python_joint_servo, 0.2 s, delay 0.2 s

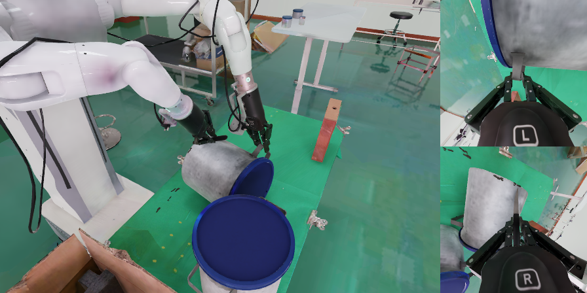R joints 111 -80 -92 67 -72 -56 -52, 410 158 293, 1 58 -81, -22 79 57, 17. L joints -111 61 92 -66 106 71 -27, 555 270 234, 32 6 -94, -93 20 -31, 24. Camera 817 -427 841, -42 65 -64, 84 54 0
right.servo_j([1.941, -1.403, -1.607, 1.173, -1.258, -0.978, -0.914])
right.gripper.move(0.017)
left.servo_j([-1.934, 1.058, 1.608, -1.147, 1.841, 1.246, -0.476])
left.gripper.move(0.024)

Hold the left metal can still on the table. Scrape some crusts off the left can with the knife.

right.servo_j([1.925, -1.383, -1.591, 1.278, -1.336, -0.966, -0.812])
right.gripper.move(0.000)
left.gripper.move(0.000)
